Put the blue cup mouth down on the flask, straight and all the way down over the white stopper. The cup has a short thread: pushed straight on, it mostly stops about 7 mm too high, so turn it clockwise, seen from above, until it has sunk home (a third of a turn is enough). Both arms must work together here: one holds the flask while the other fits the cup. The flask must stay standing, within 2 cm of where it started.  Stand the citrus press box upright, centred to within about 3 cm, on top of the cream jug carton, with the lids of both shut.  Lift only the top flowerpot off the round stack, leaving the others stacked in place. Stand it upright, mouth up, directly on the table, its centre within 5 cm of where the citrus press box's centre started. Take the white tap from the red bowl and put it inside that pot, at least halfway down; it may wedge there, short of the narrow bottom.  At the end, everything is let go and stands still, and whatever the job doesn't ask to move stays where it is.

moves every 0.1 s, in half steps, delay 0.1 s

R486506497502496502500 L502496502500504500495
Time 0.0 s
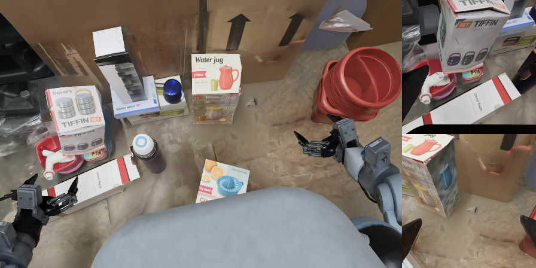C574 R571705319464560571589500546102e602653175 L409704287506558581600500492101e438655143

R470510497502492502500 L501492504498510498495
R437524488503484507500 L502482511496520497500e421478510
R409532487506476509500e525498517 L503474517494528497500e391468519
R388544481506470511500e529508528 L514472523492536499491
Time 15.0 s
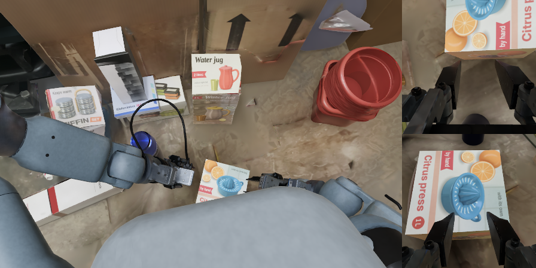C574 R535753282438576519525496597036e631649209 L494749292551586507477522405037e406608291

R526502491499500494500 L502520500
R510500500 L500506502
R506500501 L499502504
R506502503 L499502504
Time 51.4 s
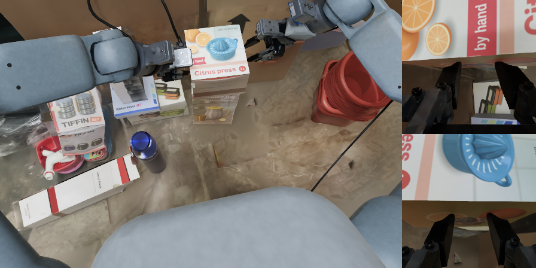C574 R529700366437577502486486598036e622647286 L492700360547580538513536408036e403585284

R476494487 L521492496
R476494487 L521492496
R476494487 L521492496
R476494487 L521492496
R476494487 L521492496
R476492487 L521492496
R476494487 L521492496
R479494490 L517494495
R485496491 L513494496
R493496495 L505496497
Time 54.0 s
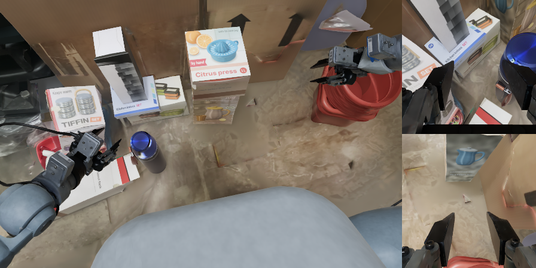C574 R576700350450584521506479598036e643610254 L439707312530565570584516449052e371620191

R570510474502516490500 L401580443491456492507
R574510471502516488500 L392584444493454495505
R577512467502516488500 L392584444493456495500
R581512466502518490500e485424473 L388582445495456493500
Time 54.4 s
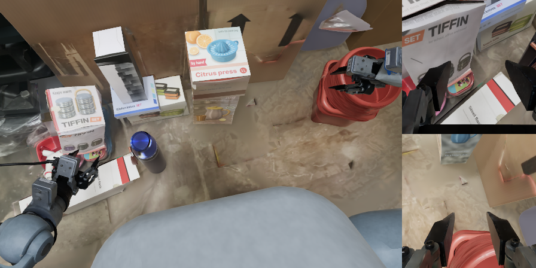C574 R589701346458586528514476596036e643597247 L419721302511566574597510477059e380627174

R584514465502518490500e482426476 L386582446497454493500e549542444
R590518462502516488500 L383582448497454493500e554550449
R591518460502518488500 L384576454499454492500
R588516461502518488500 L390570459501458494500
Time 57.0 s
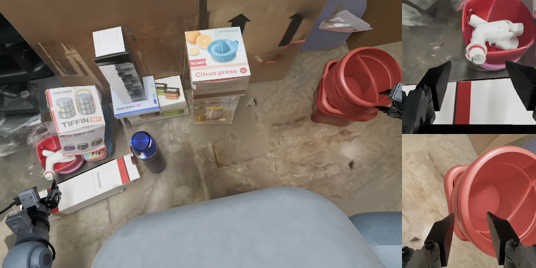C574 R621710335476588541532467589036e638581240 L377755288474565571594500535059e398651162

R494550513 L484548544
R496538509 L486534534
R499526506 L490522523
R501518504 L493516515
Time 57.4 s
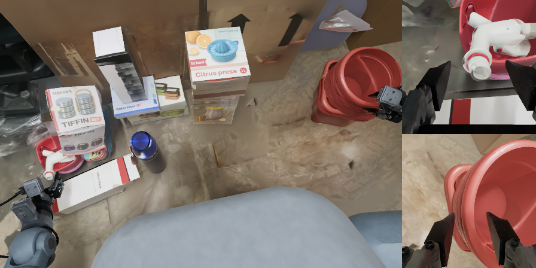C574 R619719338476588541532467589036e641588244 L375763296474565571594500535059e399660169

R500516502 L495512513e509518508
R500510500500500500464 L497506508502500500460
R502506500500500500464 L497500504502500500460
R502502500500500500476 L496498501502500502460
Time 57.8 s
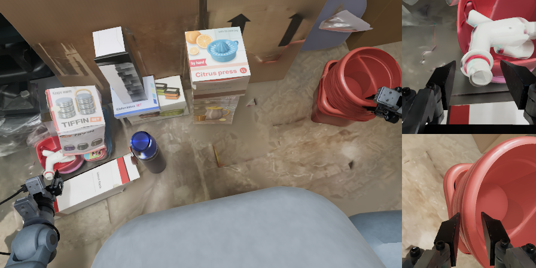C574 R619721338476588541532467589005e641589245 L374766297474565572594499535034e400663171

L498496502502500502467
R500500498 L498496502500500500467
L498496502500500500467
L498496502
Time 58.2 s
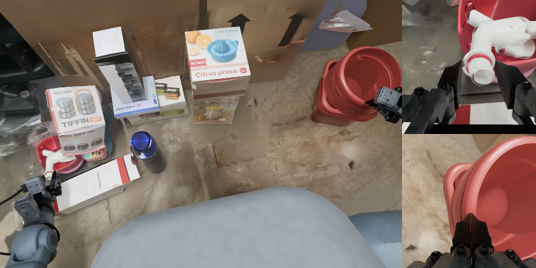C574 R619721338476588541532467589000e641589245 L374766297474565572594500535034e400663171

hold
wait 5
R500500498498502500536
R500500498498502500536
R498500500500500500528
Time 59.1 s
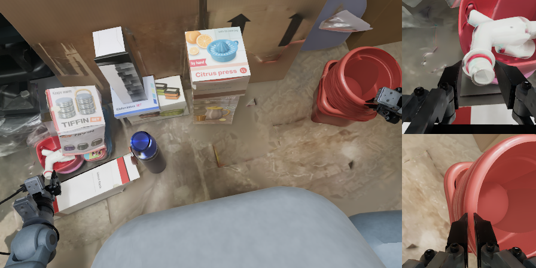C574 R620721337477588541533468589026e641589245 L374765298474564572594500535034e400663171

R497498504502500500510
hold
hold
hold
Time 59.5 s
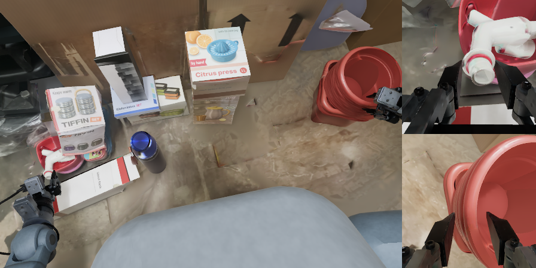C574 R619721338476588541533467589036e641589245 L374765298474564572594500535034e400663171

hold
R502506500
R502512502
R502510500
R502504498500500500464
R504502501500500500464
R504502501500500500476
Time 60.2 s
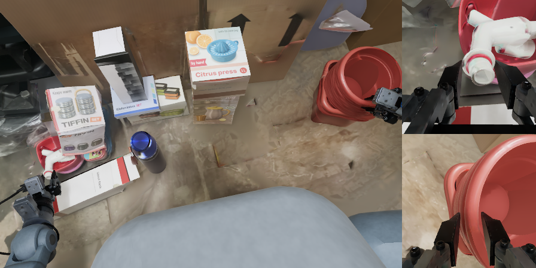C574 R619722338476588542533467589013e641590245 L374765298474564572594500535034e400663171

R502502498498500500488
R502502498498500500488
R502502498500500500488
hold
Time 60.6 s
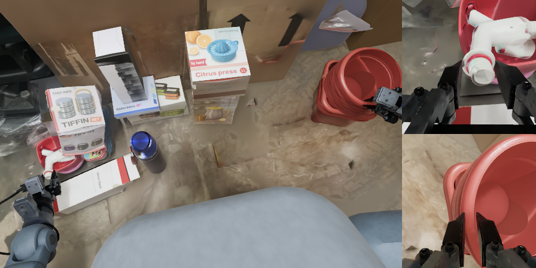C574 R619722338476588541533467589013e641590246 L374765298474564572594500535034e400663171

hold
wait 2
R500502498498500500518
R500502498498500500518
R500500500500500500514
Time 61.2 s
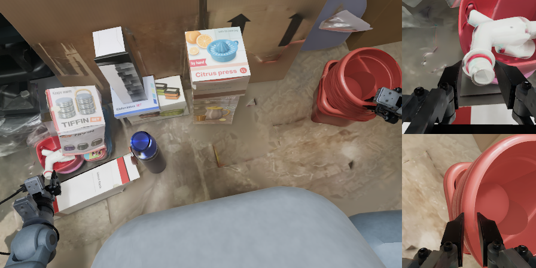C574 R619722338476588541533468589020e641590246 L374765298474564572594500535034e400663171

R497498504
R497498504
R497498504
R497498504
R498502502
R498506502
R500506500500500500471
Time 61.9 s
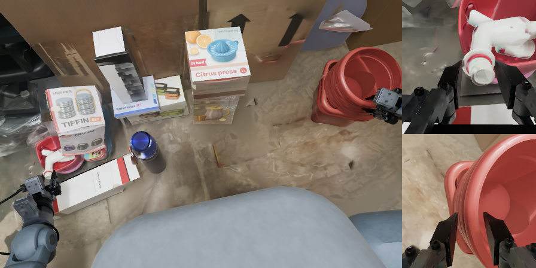C574 R619723338476588541533468589029e641590246 L374765298474564572594500535034e400663171

R502502500500500500471
R502502498500500500482
R500502498500500500485
R500502498500500500485
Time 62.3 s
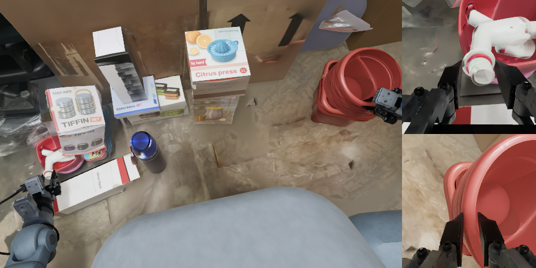C574 R619723338476588541532467589016e642591246 L374765298474564572594500535034e400663171

R502502498500500500485
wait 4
R501488496 L498490500
R503476496 L496480497
R502452498 L491468494
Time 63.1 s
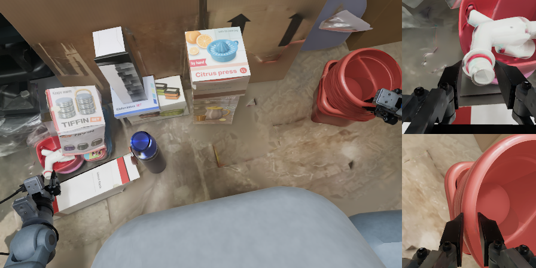C574 R620722337476588540532468589016e641588245 L374763298474564572594500535034e399661170

R502434502 L489462492
R501416506 L484458489
R501406508 L482458487
R498400510 L481460480
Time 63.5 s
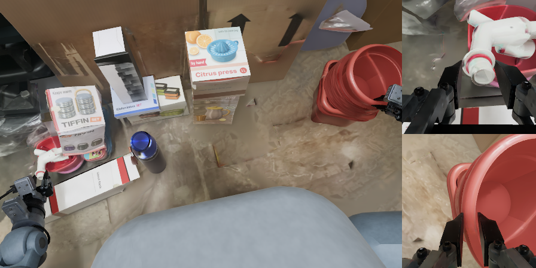C574 R621710335476589539533469589016e638581240 L371756296473564572594500535034e397656167

R496400509e473442471 L486464477
R496400509e471444472 L494464466
R497402508 L501462460
R497406508 L509460451
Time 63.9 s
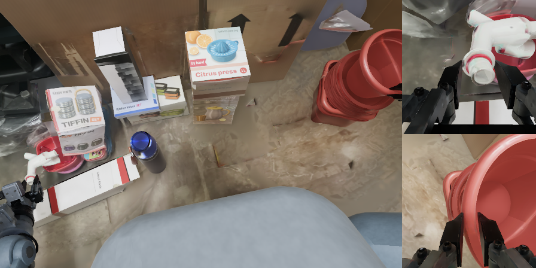C574 R622690334476589539533469589016e633570233 L369748289473564572594500535034e397647161

R496406511 L514460446e529456451
R498426512 L516470456e530468459
R496446509 L512480468
R497470508 L507488485
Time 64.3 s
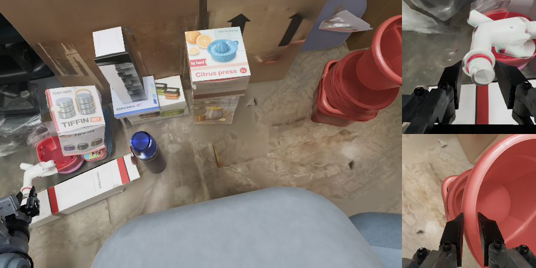C574 R622678335476589540533469589016e629565229 L371742281473564572594500535034e400641155

R496482509 L503498494
R495490507
R495490507
R497490508
R497490508
R497492506
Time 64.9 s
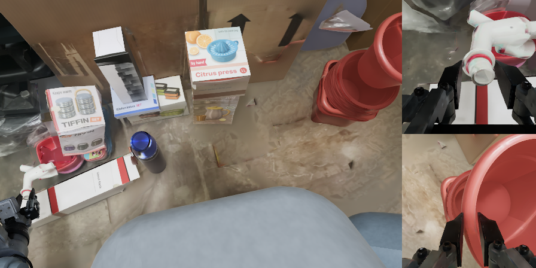C574 R622676335476588540533468589016e628564228 L371741280474564572594500535034e401639153

R497494504
R498496502
R500498502
hold
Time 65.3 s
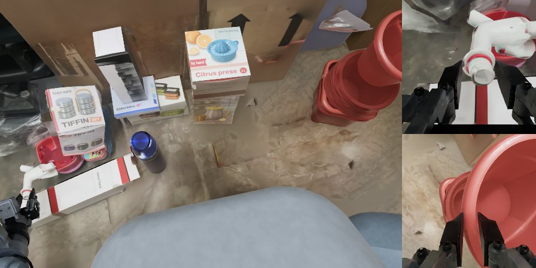C574 R621675336476588541532468589016e628564227 L371741280474564572594500535034e401638153

hold
R487498494500494498490 L513498496500506502490
R474496485502486498490 L525498495499514504490
R443494467506468499490 L559500487495528505490
R421494453507456497490 L583498483492538509490
R407508442505452497490 L599494480492546511490
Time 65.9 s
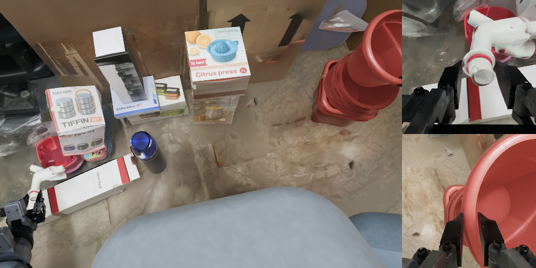C574 R611673330469587538512464592016e627563224 L382740278484565574598505517034e399633153

R403518439505448497490 L608492479494550511490
R406538438500450498490 L605492483494548509490e480458509
R411550441498454498490 L601492484492546509490e479466514
R417572444494458497490 L594488489494546509490
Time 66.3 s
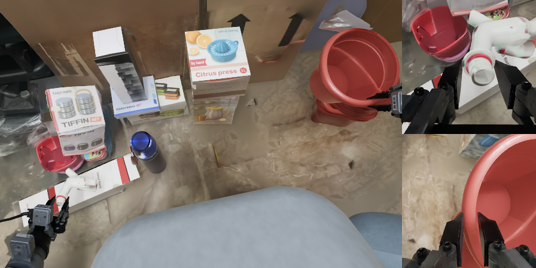C574 R593680318460588527477462590016e629565224 L403739275505568573597514481034e394624156

R425584445492460497490 L591486492494544509490
R431594445491462496490 L582488495494540509490
R434596447491466496490 L580486498495538507490
R433596445492466497490e532556571 L575484502495536507490
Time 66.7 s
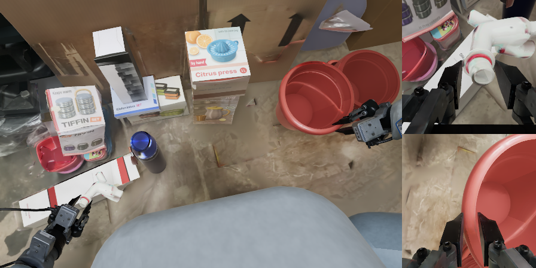C574 R581695310459590513454467582016e634573233 L419737274520571567587518455034e388620161

R431594445492466497490e529566573 L570482505497534508490
R429592444492466497490 L567482510497532506490e473498534
R427588444494464497490 L563482512497532504490
R423584441498462498490 L557476521499530504490
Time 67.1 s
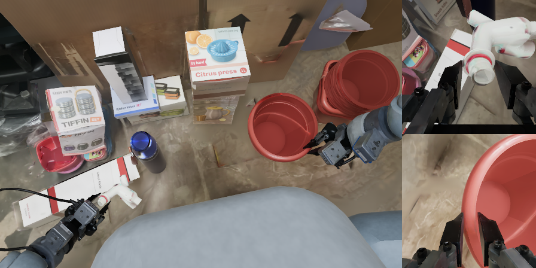C574 R567717298461592498431473567016e641591247 L434733275534575557571520432034e381618170

R421582441500462500490 L551476522497528506490
R420580438498464502490 L558472527499532506490
R422580439498466500490 L564470530501536508490
R428576440500474500490 L578468531500544512490
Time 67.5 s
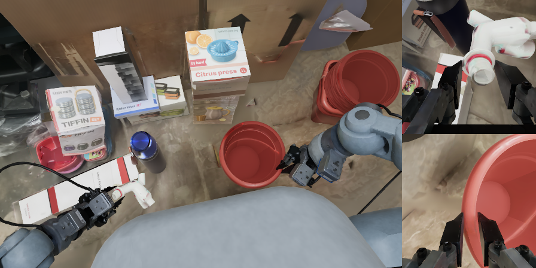C574 R551734288465593488415473545016e643615256 L446729279542578547552521417034e374616187

R432572441500478502490 L594464532501552514490
R449560448498486502490 L602464529503556517490
R461548458e484570497 L601468525503556519490
R477538469e487552492 L602468523504556521490
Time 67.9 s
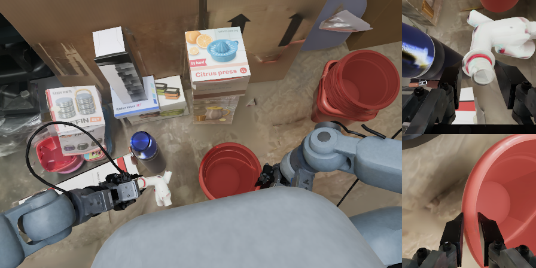C574 R541745280465593485411472536016e640633259 L463724284547582532519525405034e368611217

R480532474 L599470524506556521490
R487528483 L602472519506558521490
R489528484 L598476518508556522490
R492524486 L586478518509548518490
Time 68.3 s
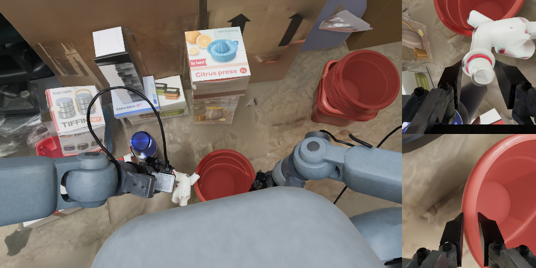C574 R538751277466593485411473536016e638640258 L483718288542589516475528407034e378601258

R494518489 L574480518507540516490e605448617
R498512491 L552486516504526513490e585452581
R498508491 L532490514504518509490
R498506491 L521494510503512505490
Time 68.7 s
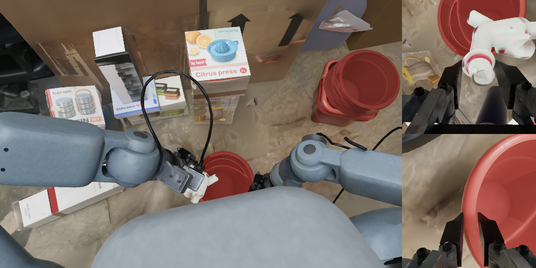C574 R537754276466593485411473536016e637643258 L496715290536593509450527418034e395593280

R495506493 L517496505502508502490
R497504493498500500521 L509496504e526480515
R497502493498500500521 L504498503e519482510
R499502494500500500517
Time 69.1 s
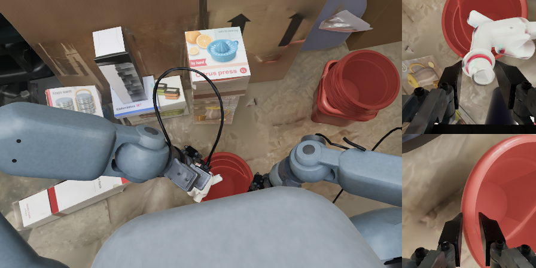C574 R537755276466593485411473536025e637644258 L499714291535593507446527420034e400590283

R499502494500500500505
R499502494
R501502496
hold
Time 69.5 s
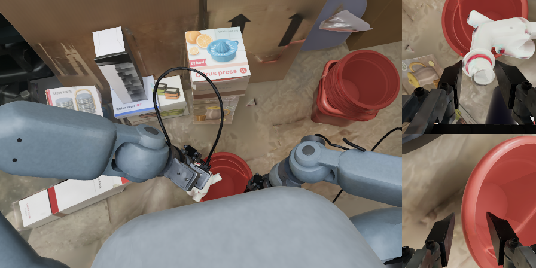C574 R537755275466593485411473536036e638643258 L499715291535593508446527420034e401589284

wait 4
R502486500 L504504501
R504472501 L506508503
R509438504 L517518507
R513412508 L528526511e546506535
R513416505 L546528515e561510544
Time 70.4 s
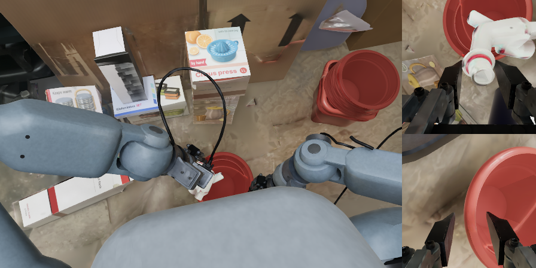C574 R539747274466593484411474537036e639637258 L501717292535593508446527420034e404591287

R511430496 L554530518
R508450491 L552546516
R505466495 L546562513
R502482498 L526590505500502502490
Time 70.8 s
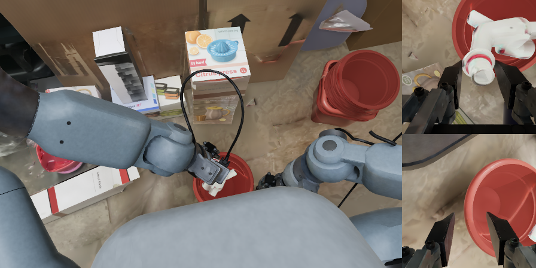C574 R541735272466593484411473537036e642625257 L511725295535593508446527421034e416597295

R500490502 L510610502
R499496504 L497620495
R499498506 L497620495
R499498506 L497614495e516594503
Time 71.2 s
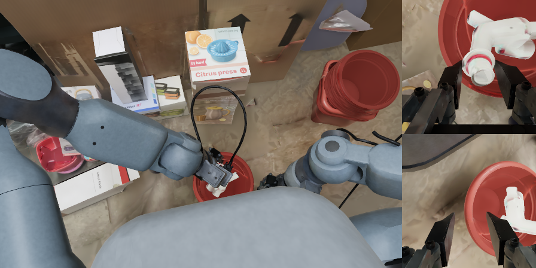C574 R541733272466593484411473537036e642622257 L514746296534594508445527421034e423613300

R499498504 L497606495e513590496
L499582496
L499560496
L500536498
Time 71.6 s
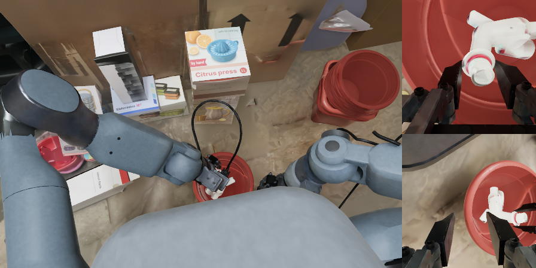C574 R541733272466593484411473536036e642622257 L513764296534594508445527421034e427627300

L499524496
L499518496
L499518496
L497512495
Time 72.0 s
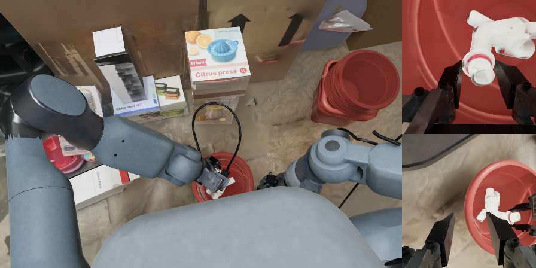C574 R541733272466593485411473536036e642622257 L514769297534594508445527421034e428631300

L497508493
L497508493
L497506493
L498506491
L498506491
L498506491
L498506491
L498506491
L498506491
L498506491
L498506491
L498506491
L498506491498500500515
L498506491498500500515
L498506491498500500513
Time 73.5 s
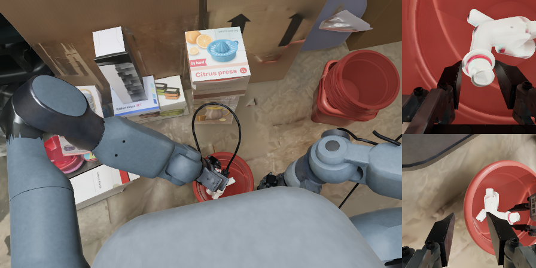C574 R541733272466593485411473536036e642622257 L514769296534594508445527421039e428632300

L500500500500500500505
hold
hold
hold
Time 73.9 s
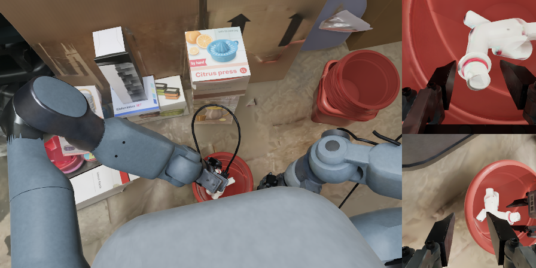C574 R541733272466593485411473536036e642622257 L513770296534594508445527421048e428632300

hold
L496486499
L490472498
L488448498
L486432497
L489414496
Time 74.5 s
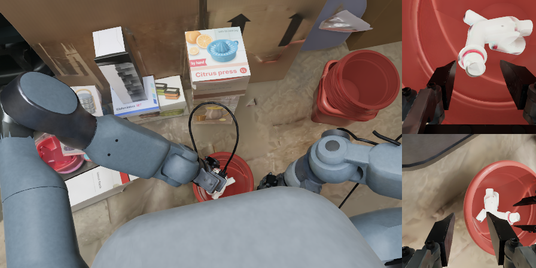C574 R541733272466593485411473536036e642622257 L511761295534594508445527421048e424625299

L491402496
L494396497
L496396497
L500420498
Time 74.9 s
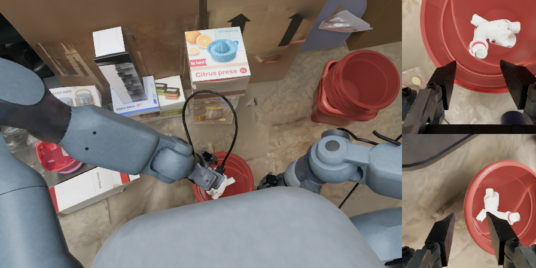C574 R541733272466593485411473536036e642622257 L508744295534594508445526421048e418613298

L502442498
L500470498
L502488500
hold
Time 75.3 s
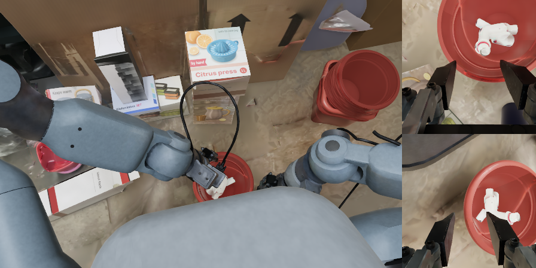C574 R541733272466593485411473536036e642622257 L508735294534594508445527421048e416605296

hold
hold
hold
hold
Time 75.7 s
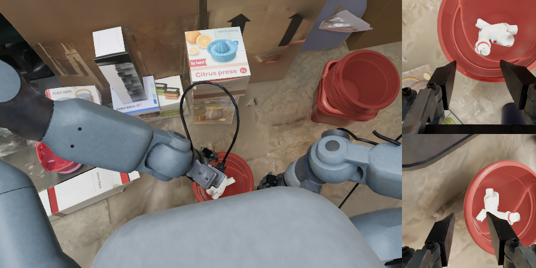C574 R541733272466593485411473536036e642622257 L508735294534594508445527421048e416605296

hold
hold
hold
hold
